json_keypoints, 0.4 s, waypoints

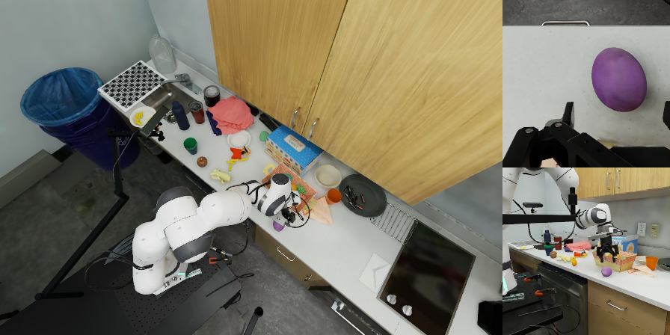R 556 -184 81, -7 -24 -97, -21 95 -22, 87. Camera 222 -325 1277, 30 35 -89, 77 -64 1
{"arm": {"points": [564.4, -155.2, 196.8, 567.6, -235.1, 92.5, 545.0, -133.2, 68.7]}}

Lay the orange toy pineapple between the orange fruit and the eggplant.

{"arm": {"points": [592.3, -137.0, 245.8, 592.7, -205.8, 133.8, 582.8, -99.8, 120.1]}}
